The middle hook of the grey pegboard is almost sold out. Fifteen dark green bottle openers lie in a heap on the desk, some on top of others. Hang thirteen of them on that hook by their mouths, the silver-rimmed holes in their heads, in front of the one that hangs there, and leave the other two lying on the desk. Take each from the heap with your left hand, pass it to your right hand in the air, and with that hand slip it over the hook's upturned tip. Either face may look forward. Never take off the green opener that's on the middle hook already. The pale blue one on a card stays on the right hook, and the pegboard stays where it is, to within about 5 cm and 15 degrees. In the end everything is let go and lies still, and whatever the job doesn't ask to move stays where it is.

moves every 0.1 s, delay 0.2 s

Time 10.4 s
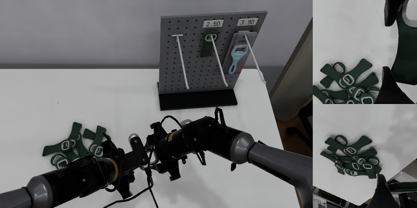C558 R499662311452588504538525411045 L485666310522589540541528414035

R527484505501497498490 L466496492496498505534
R545478510511489492490 L445505494490494510520
R557476515520480486490 L431514495485492514508
R566474521532469477490 L423521493478489515500
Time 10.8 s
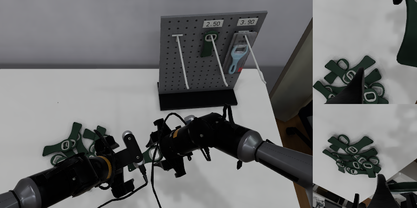C558 R503658313453588505543528414045 L479663311521589540543528415095

R569472526540461470490 L420523490474489513500
R571467527541459464490 L430523488474489507500
R572463527540460461490 L441524487476490502500
R571459526537464458490 L461527492483492499500
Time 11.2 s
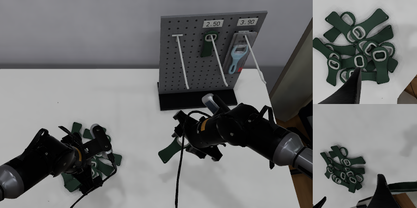C558 R523649319469592524576539448045 L454668311503597523552518417099

R569456524535467457490 L476529497489494498500
R553464525527477466490 L490524497493497498500
R537472526520485475490 L496518496495499499500
R518486520511494488490 L499512492496500499500
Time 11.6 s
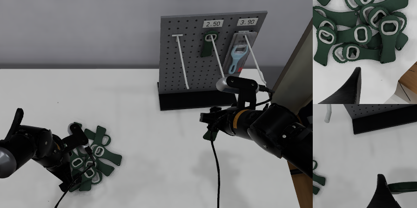C558 R545636328492584554599511498045 L441675311501600507561505421099

R506493515505499497490 L500509490496500500500
R501496510 L500507490496500500500
R500497507 L500507490496500500500
R499497505 L499507490496500500500
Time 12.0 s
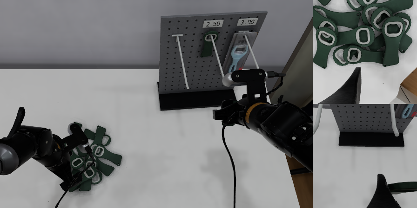C558 R552632333499578563600495508045 L441677312502600507561504421099

R499497505 L499507491496500500500
R499497504 L499505492496500500500
R500498504 L500503495
R500498503 L500502496
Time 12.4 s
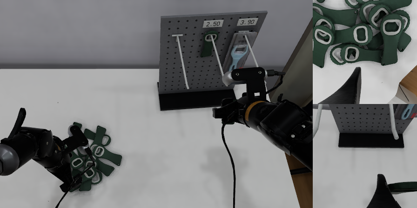C558 R552631334499577563600495508045 L441678311502600505561503421099

R500499502 L500501497
hold
hold
hold
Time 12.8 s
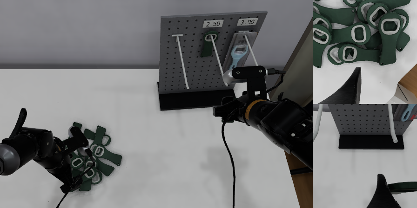C558 R552631335499577564600495507045 L441679310502600504561502421099

hold
R498497504 L500505501501500499460
R496494508 L501509502501500499460
R495491513 L501517503503500499463
R495490516 L501522506504499499482
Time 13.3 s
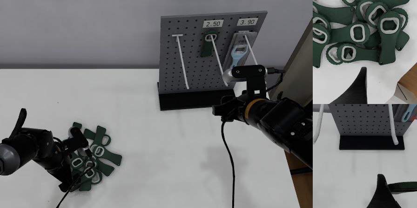C558 R551630336498577564600496507045 L441680309502600503561501421076

R497494513 L501528506504499498494
R498497510 L501531506504499498500
R499501510 L501530505504499499500
R500503512 L501528505504499499500
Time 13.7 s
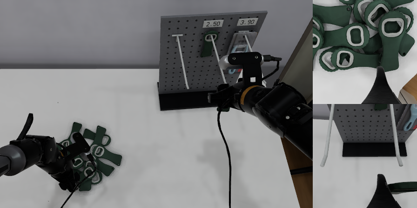C558 R549627341498576565600497507045 L441687309503600504562501421049

R501504514500500498490 L501524504
R500505515 L501522504502500500500
R499505515 L500517504
R499504516502499499490 L500513503
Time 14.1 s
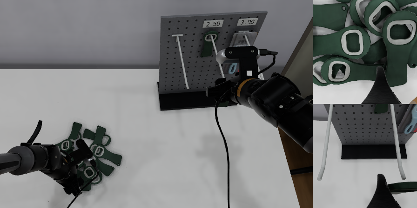C558 R549628346499577564600497506045 L441698309505600505563501422049

R499504515 L501508503
R499503514502499500490 L501505502
R500502510 L500502502
R500501506 L500501502
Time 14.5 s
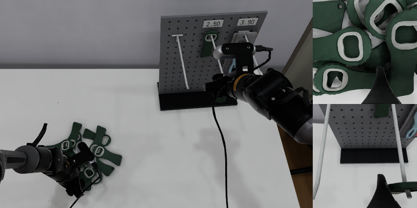C558 R548630351499576565600496506045 L441702309505600505563501422049

R500500503 L500500503
L501500503
L501500503
L500500503
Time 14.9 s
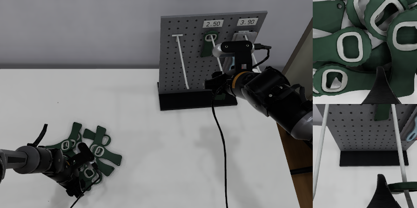C558 R548631353499576565600496506045 L441702309505600505563501422049

L500500503
hold
hold
hold
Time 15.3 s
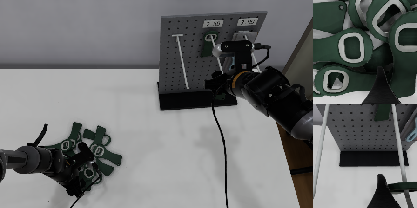C558 R548631353499576566600496506045 L441702309505600506563502422049

hold
hold
R498499511 L500500499499500500468
R497499522501500500490 L500500499499500500468
R495499539502499500490 L500494498498500500481
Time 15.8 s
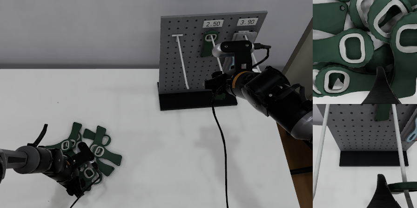C558 R548631354499575566600496507045 L441702309505600506563502422042

R495501551 L499489496497500500487
R495501558502500499490 L503475498499501501488
R495501559 L507461503501502501488
R496503552501500499490 L521455512508505502490
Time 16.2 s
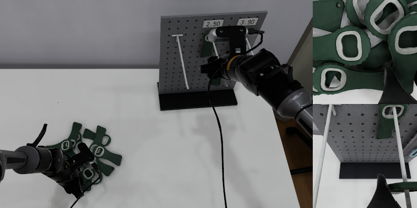C558 R546630368498574568600496507045 L441701308505600504563500422030

R498504544 L534454517512507502490
R499504530499500500514 L548459517516509500490
R500503518499501500514 L554462517517510499490
R501501505499501500510 L557464511517510496490
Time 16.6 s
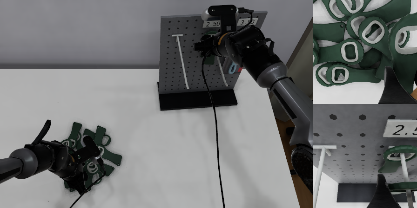C558 R545631386498572570600496507047 L449689310503599511558507419030

R501499497 L557464508516509494490
R502492483498501499510 L557462502516509492490
R502486471498501500510 L558461499515508490490
R504485453498501500505 L552463497513508490490
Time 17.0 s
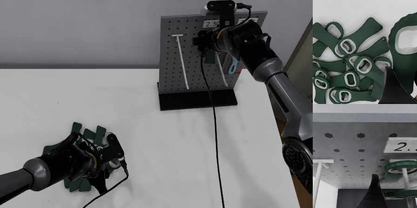C558 R544630389498572570600497507061 L466679312508596526547519414030

R504487440 L546466495511507490490
R505493429498501500500 L532474497508505492490
R506496424 L521481499506503494490
R505500421496502502500 L512486502504501496490
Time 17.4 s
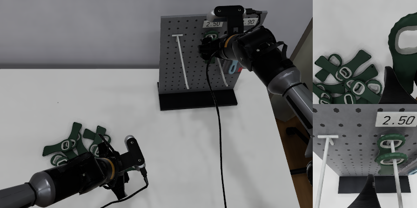C558 R547625374498573569600496506068 L481670310518592535541526412030

R504503421495504504500 L508488504504500496490
R491514429487511516500 L507488504503500496490
R481526436479518526500 L506489504503500497490
R467536443469527535500 L506489504503500497490
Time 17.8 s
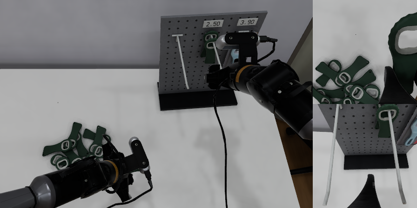C558 R547623349497575566600501504068 L484669309520591537540527412030

R456541445461533540500 L505491503502500497490
R451538445457537539500 L503494502
R450535444454538536500 L502497501
R450529444452536531500
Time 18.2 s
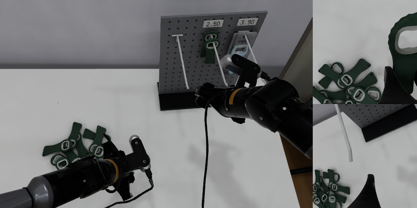C558 R535631332481587545589535470068 L485667310522590539541528413030

R451523444452535527500
R457522456462525519500
R462522468472517512500
R477521481484507504500
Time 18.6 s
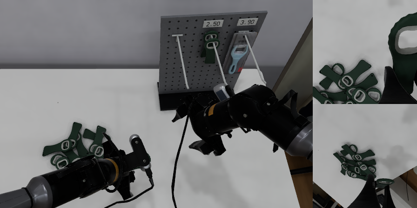C558 R518637317459590513552535422068 L485666310522589539541528413030

R488519489492502500500
R496514493496500498500
R499510493497500498500
R500509492497500498500
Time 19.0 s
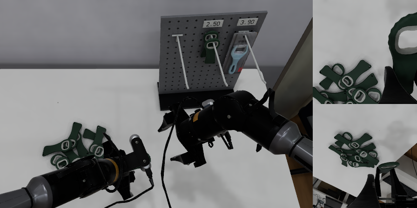C558 R510641313453588503542526413068 L485666310522589539540528413030

R501508493497500498500
R502508493497500498500
R502508493497500498500
R502507494497500498500
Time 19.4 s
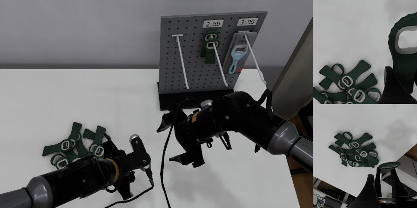C558 R510642313453588503542526413068 L485666310523589539541528413030

R501505496
R501503497
R501501498
hold
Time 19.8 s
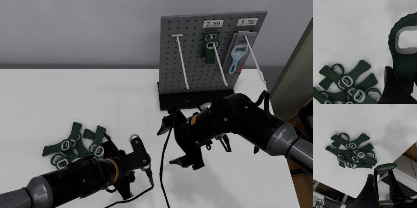C558 R510643311454589502542524412068 L485666310523589539541528413030

hold
hold
hold
hold
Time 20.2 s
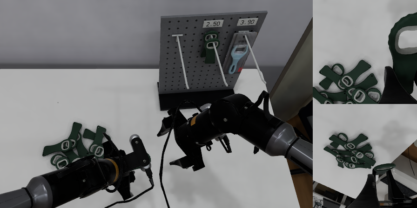C558 R510644311454589501542523412068 L485666310523589539541528413030

R491507502503499502490
R482514503506498503490
R470526502508497505495
R461534502510496506500
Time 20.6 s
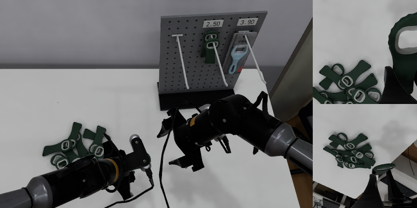C558 R509645311454589501542523413061 L485666310523589539541528413030

R462535500509497505500
R467532499507498504500
R477523500504499503500
R485515500502499502500
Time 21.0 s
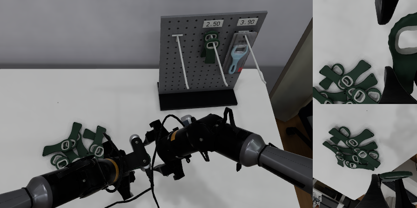C558 R499655310451587506545531416059 L485666310523589539541528413030

R492507501
R496502501
R497499502
R498499502
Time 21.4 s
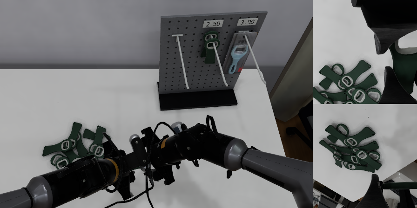C558 R494662309450586507545532417059 L485666310523589539541528413030

R498499502501499501474
R498499501501499501474
R500499501501500501487 L496499498500500501540
R501498501501499500488 L493497496500501501540
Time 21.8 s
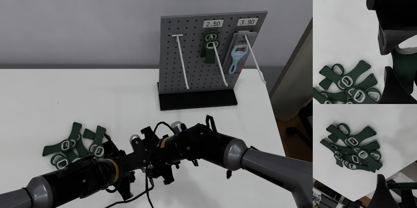C558 R494662309450586507545533417046 L485666310523589539540528413030

R511492502501499500488 L479496498499501505540
R521485504 L464497501497502509540
R536476510508492495490 L448505516493502515526
R548470517515486491490 L440510530490503519511
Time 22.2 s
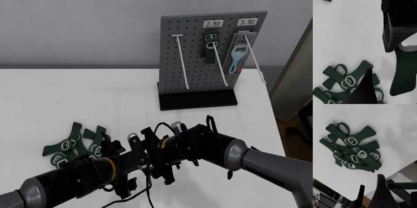C558 R494662309450586507546534418045 L485664310524588540540529413073

R557466526528475482490 L435514537487505518500
R563465533538467475490 L432518538485506517500
R567463536541464469490 L428520532483508512500
R569460537540465466490 L427520527481508508500
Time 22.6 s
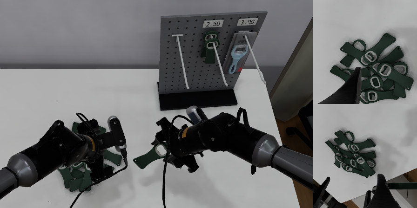C558 R506654313454588513559541430045 L467664320510593534534529411099

R569457534537470463490 L425520519482510502500
R569454533535473462490 L425520514482510498500
R564453531530479464490 L426521508485510494500
R560453531527483466490 L429522504488510492500
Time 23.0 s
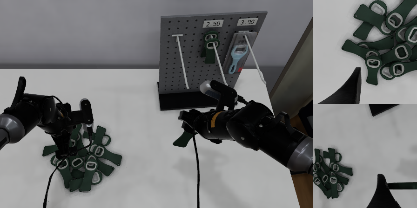C558 R530642326478588541594530485045 L439669334502598517525516405099

R543461529519491476490 L447528501492507493500
R529469529513497485490 L463533501495504494500
R514479522507501494490 L485529499495501496500
R507489515503502499490 L497522498496500498500
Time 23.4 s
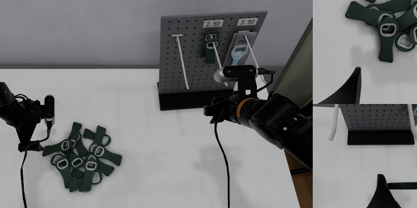C558 R547631335496579561600499509045 L415676338509599508519506402099

R504494509 L503513497497499499500
R504495505 L503509496
R503494504 L504507495497500498500
R503493504 L504507494496500498500
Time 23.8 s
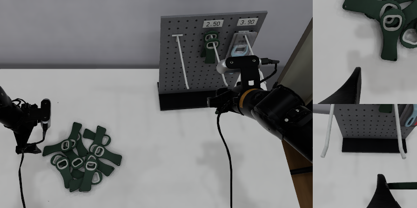C558 R549629339498578563600495509045 L412681339511599507519504402099

R503493504 L504507494496500498500
R503495503 L504507494497500499500
R502498501 L503505495
L503504496
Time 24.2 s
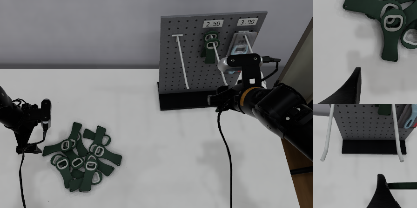C558 R549627340498577564600496508045 L412682339511599506519504402099

L503504496
L503503497
L502501498
hold
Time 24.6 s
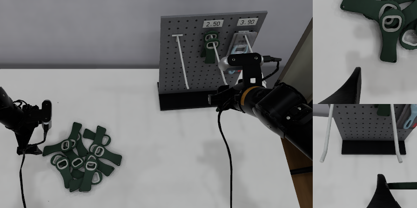C558 R549627340498577564600496507045 L413683338512599505519503402099

hold
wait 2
R500500503498500500490 L501506502500500500460
R499501506495500499490 L502513504501500500460
R498503511493500499490 L504524506501500500460
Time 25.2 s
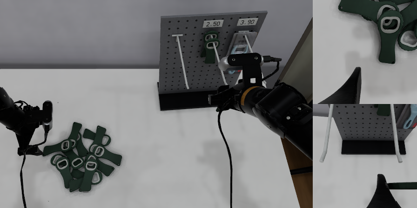C558 R550627340498577564600496507045 L413683338512599504519502402092

R497505513491499499490 L506532507501500500477
R497506515493499499490 L507536506501501499490
R497506516496499500490 L507537505
R497506516 L505533503
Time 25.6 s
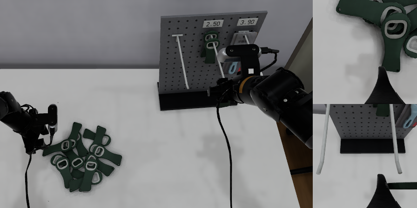C558 R549627344500581559600496507045 L415691339512599504519502402044

R497506515 L504528502
R496506515501499500490 L503521501500501500500
R496506514 L502516500
R496504511 L501509500
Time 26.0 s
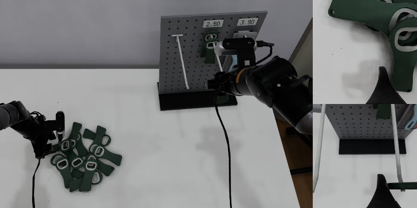C558 R549629349500583556600495506045 L417702340513599505520502402044

R497501508 L500505500
R497500505 L500502500
R497499504
R497499503
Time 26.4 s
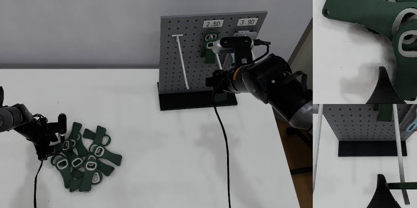C558 R549630352501583556600495506045 L417705340513599505520502402044

R497499503
R497500502
R498500502
hold
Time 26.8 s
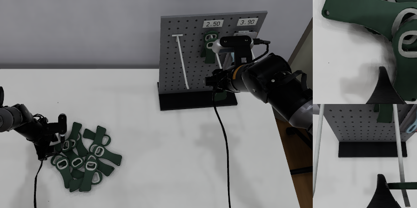C558 R549630352500582557600495506045 L417705340513599505519502402044

hold
hold
hold
R498500511501500500490 L500500500499500500473
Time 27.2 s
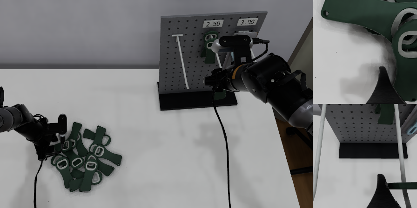C558 R548630353500582557600495507045 L417705340513599505519502402044

R497500522 L500500500499500500473
R496499539502500500490 L500494499499500500485
R495499551502500500490 L500488497498500500487
R495499556502500500490 L504475497498499501487
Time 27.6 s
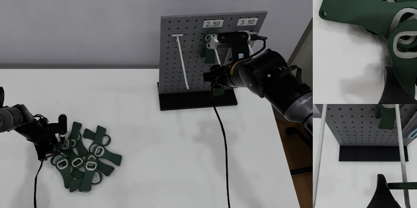C558 R548630358500581558600495507045 L417705340513599505519502402030

R496501555501500500490 L507461498499498502487
R498502545 L521456501502496505490
R499502537500500500490 L534457502504494507490
R499502523500500500514 L547465499506493507490
